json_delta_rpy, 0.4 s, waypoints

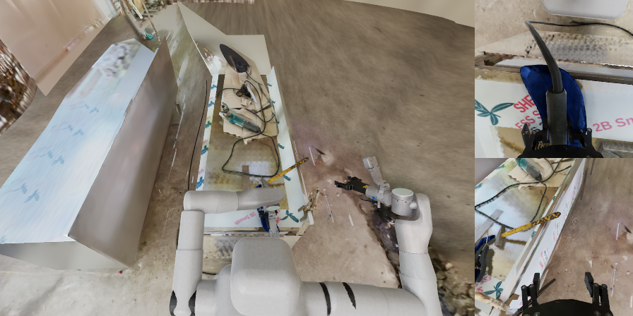R 460 -439 248, 74 32 -60, 37 -93 -4, 70. L 386 -99 25, 14 -8 -99, -10 99 -10, 28. Camera -52 77 1051, 63 -1 -78, -1 -100 1

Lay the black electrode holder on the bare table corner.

{"left": {"position": {"x": 0.7, "y": 11.4, "z": 62.1}, "rotation": {"roll": -0.4, "pitch": -0.2, "yaw": 0.0}, "grip": 0.00}}
